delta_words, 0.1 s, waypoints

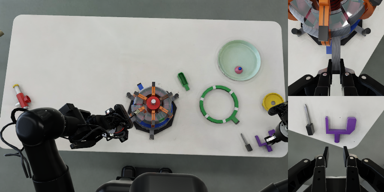R 509 1244 93, 6 98 -17, 93 0 36, 32. L -76 1215 152, 30 94 17, 48 0 -88, 15. Camera 1358, 0 98 21, 100 0 0

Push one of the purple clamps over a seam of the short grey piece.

R right 10 down 35 near 15 tipnear 1 cw 1 open 1 L right 1 up 1 away 1 tipaway 0 close 15
